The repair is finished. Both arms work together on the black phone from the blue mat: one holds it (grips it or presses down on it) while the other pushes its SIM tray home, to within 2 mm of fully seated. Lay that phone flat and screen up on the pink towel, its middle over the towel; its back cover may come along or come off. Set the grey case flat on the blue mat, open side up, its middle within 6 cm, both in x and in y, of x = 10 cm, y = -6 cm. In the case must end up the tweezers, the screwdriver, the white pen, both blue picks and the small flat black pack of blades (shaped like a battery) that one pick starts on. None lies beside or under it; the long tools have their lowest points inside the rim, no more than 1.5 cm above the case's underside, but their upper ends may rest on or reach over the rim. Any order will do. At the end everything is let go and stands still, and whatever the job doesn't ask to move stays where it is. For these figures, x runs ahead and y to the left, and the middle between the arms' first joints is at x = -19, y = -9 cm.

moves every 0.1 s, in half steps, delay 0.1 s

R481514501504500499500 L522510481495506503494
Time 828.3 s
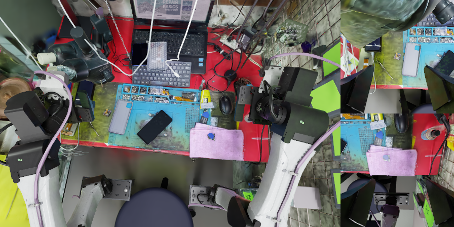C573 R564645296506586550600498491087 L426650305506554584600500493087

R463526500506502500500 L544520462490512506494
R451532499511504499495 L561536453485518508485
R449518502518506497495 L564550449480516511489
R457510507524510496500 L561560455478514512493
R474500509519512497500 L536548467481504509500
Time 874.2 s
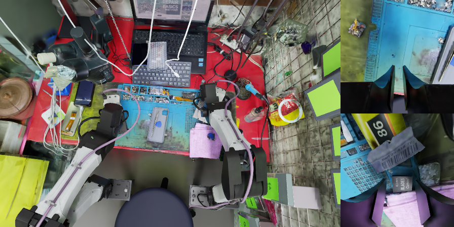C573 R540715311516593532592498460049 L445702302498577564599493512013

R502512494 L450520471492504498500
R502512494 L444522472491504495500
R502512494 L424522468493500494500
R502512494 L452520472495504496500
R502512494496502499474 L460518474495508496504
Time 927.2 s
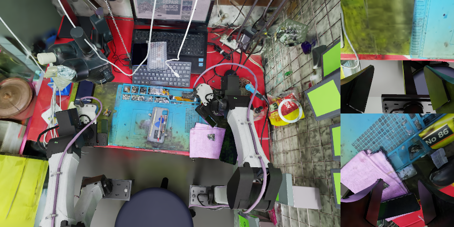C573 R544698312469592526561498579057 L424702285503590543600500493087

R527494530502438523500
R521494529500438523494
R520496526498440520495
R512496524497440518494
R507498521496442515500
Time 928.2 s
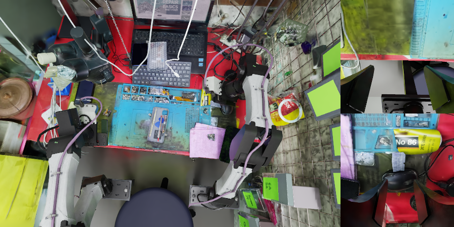C573 R553698329458590507503494600044 L424702285503590543600500493087

R488524492488492507500
R491524495488496507500
R490522497490496506500
R489524501490496506500
R489522501492498506500
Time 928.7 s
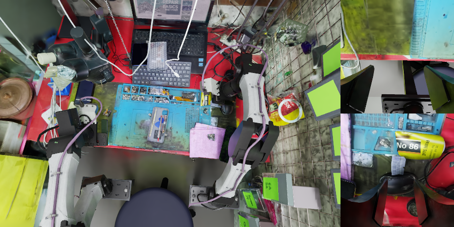C573 R553701329458591504499496600044 L424702285503590543600500493087

R489518501492498506500
R491512502494500507500
R491510502494500507500
R491510502494500507500
R491512502494500507500
R490510499494500507500
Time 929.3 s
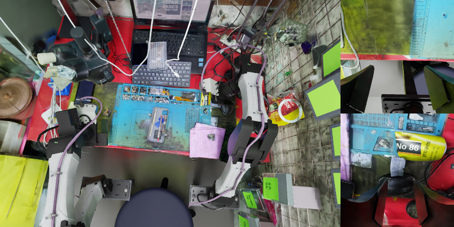C573 R553703330458591502499497600044 L424702285503590543600500493087

R491504495494500507500
R491496495496500507500
R491494493496500507500
R492498492496500505500
R494500492
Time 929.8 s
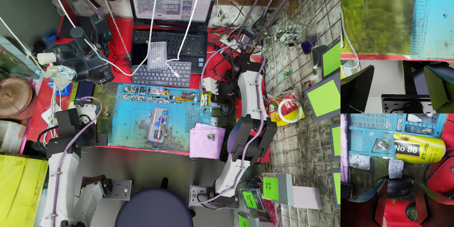C573 R552703330456590501498498600044 L424702285503590543600500493087

R498502493
R499502496
R501502496
R501502496
R501502498
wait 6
R504516495498504499500
R508530492496508499500
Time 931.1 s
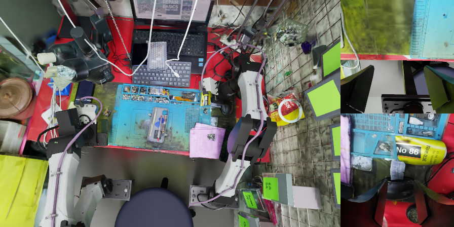C573 R551704329455590500498499600044 L424702285503590543600500493087

R507528496496508499500
R508524508502510499500
R508522515505510497500
R507524512502510499500
R504520516505510497500
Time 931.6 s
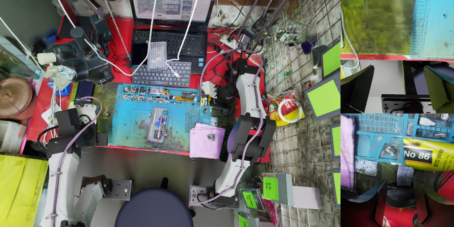C573 R551709326455589496499504600044 L424702285503590543600500493087

R501518517505508497500
R501518513504508499500
R502518515505508497500
R498520514504508499500
R498516516504506499500
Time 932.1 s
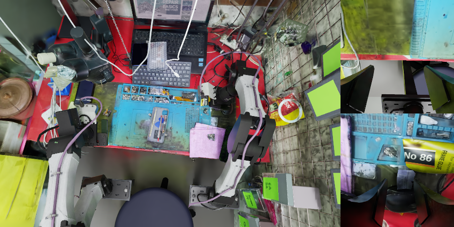C573 R551712326455589497501504600044 L424702285503590543600500493087

R498512516504506499500
R498508516504506499500
R498508514504504499488
R499508512502504499488
R499506510502504499493
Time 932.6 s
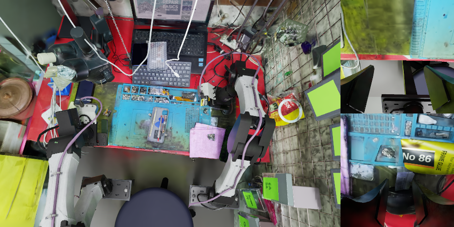C573 R551712327455589499502503600033 L424702285503590543600500493087

R497506510
R500504506
R501502504
R502502501500502500490
R500500500500500500490
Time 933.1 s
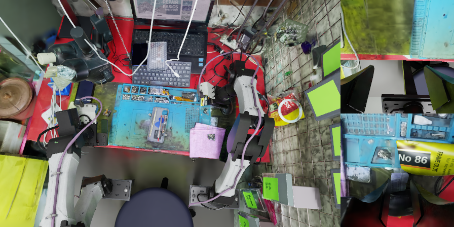C573 R551713328456590500504502600029 L424702285503590543600500493087

R500500500500500500494
hold
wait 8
R500500500500500500492
R500498500500500500492
R500500500500500500495
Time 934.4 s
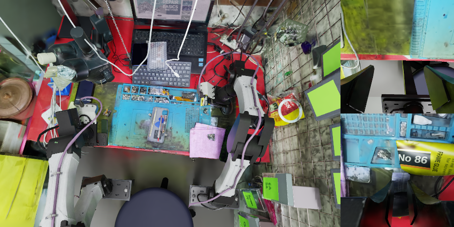C573 R551713328456590500504502600021 L424702285503590543600500493087

R500500500500500500495
R500498500500500500495
R500500500500500500505
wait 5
R500486500501498496500
R498472499500494492500
R494460498502492486500
R494448500502490480500
R486448498504486470500
R482448499503484466500
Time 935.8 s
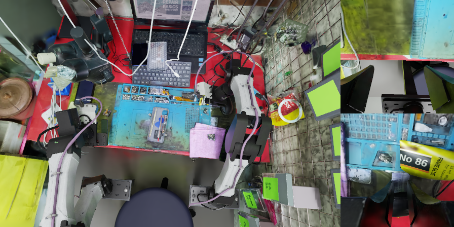C573 R547712329461592497498502600021 L424702285503590543600500493087

R488454497504488470500
R490456497506490473500
R497458497507492475500
R496460499507492475500
R492462500508492477500
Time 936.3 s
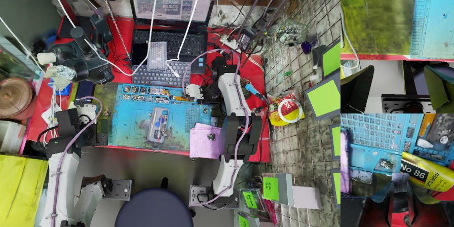C573 R542711328475597494490504599021 L424702285503590543600500493087

R496462499507494481500
R496462501509496482500
R498464501509496482500
R498464501509496482500
R501464502510496486500
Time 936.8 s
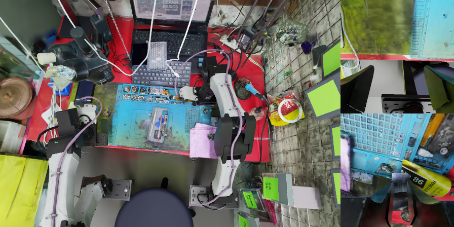C573 R538711328483598493485505599021 L424702285503590543600500493087

R510464503509500490500
R515464504508502492500
R515464504508502492500
R515464504508502492500
R513466504508500494500
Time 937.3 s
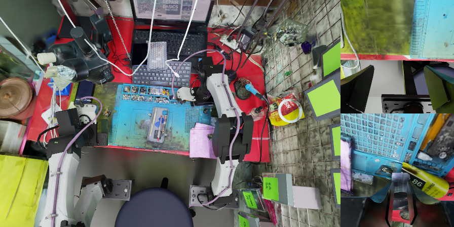C573 R538710328486599493485504599021 L424702285503590543600500493087

R510472503507500496500
R506484500
R502496499
R501502496
R501504498
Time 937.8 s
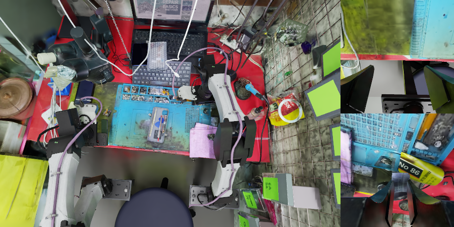C573 R539706328488599497485501599021 L424702285503590543600500493087

R501504498
hold
R498504499
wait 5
R498508501499502502500
R497512503500504500500
R495516505500506500500
R495518505499508502500
R494524507499510502500
R493526509500510500500
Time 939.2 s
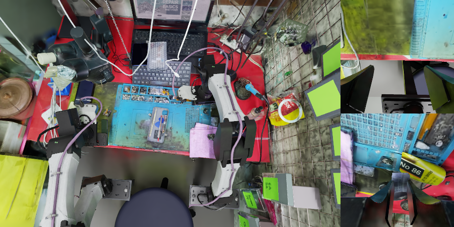C573 R539706328488599497487501599021 L424702285503590543600500493087

R493526510500508500500
R493526509
R493526509
R493526509
R493526509
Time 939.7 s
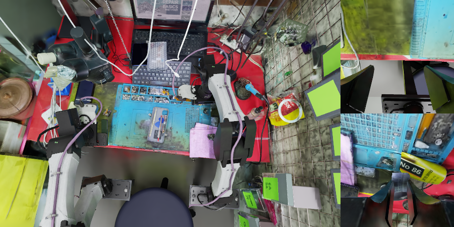C573 R539706328488599498491501600021 L424702285503590543600500493087

R494524507
R495518503
R496510501
R498502499
hold
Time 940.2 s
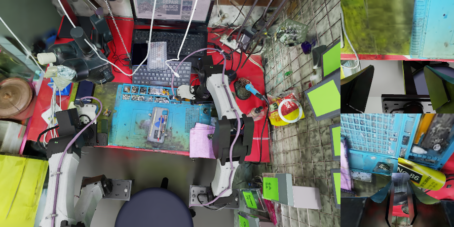C573 R538709330488599498491501600021 L424702285503590543600500493087

hold
hold
R501500498499500502514
R501500498498500501508
hold
hold
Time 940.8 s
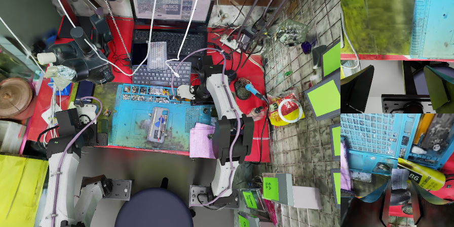C573 R538709329488599498491501600029 L424702285503590543600500493087

hold
R500496500
R500496500
R500496500499500502509
R500496500500498500509
R498496499500498500507
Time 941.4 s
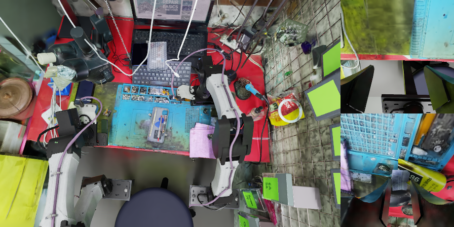C573 R538710329488599497491502600037 L424702285503590543600500493087

R498496499
R500496500
R499496502
R499496502502500501508
R499496502502500501508
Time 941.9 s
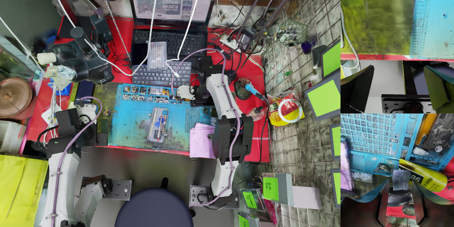C573 R538709329488599497491502600041 L424702285503590543600500493087

R499498502502500501505
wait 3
R499486502
R499474502
R502462501
R502454499
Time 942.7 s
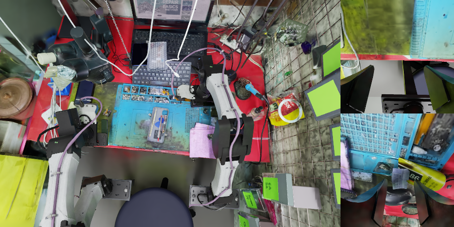C573 R538707330488599498491501600046 L424702285503590543600500493087

R506450493500500500505
R508446488498500499505
R511446468498498499515
R513448447500498500512
R515452432500498500521
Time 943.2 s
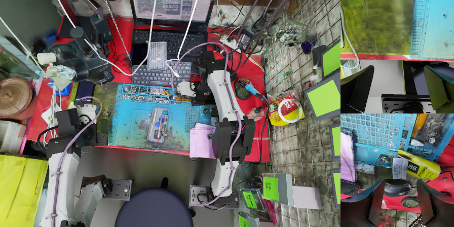C573 R538701328488599497490502600062 L424702285503590543600500493087

R516458428500500500515
R515470440502500501509
R511482453
R509488461500500500511
R508488471502500501511
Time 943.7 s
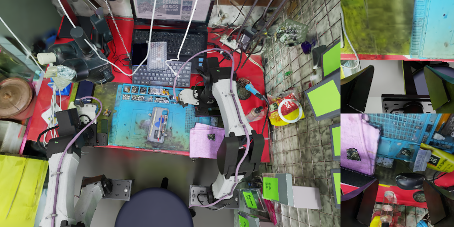C573 R540696318488599496491503600080 L424702285503590543600500493087

R508488473504500501507
R507486475
R508486477
R508486479
R507488481
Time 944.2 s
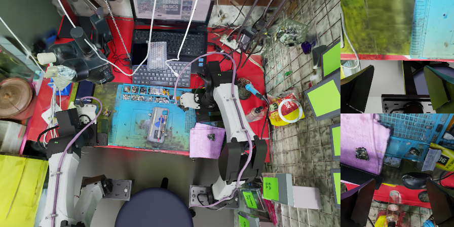C573 R540695313488599495491504600087 L424702285503590543600500493087

R506490487
R506492493
R505492495
R505494497
R505492497
R505492497
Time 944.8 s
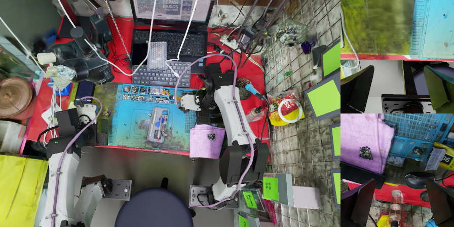C573 R541695312487599495491504599087 L424702285503590543600500493087

R504492499
R501496502
hold
hold
hold
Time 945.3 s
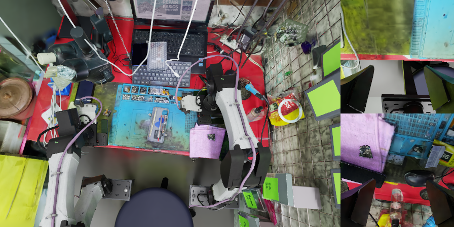C573 R541694312487599498491501600087 L424702285503590543600500493087

hold
hold
hold
hold
hold
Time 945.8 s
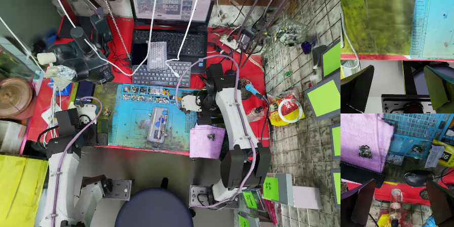C573 R541694312487599498491501600087 L424702285503590543600500493087

hold
hold
hold
hold
hold
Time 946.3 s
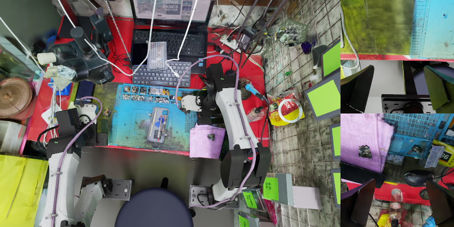C573 R541694312487599498491501600087 L424702285503590543600500493087

hold
hold
hold
hold
hold
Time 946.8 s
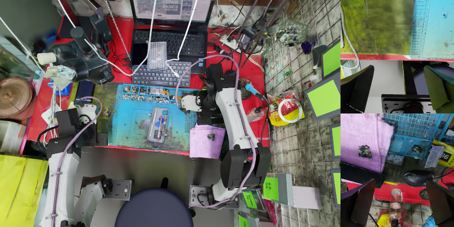C573 R541694312487599498491501600087 L424702285503590543600500493087

done
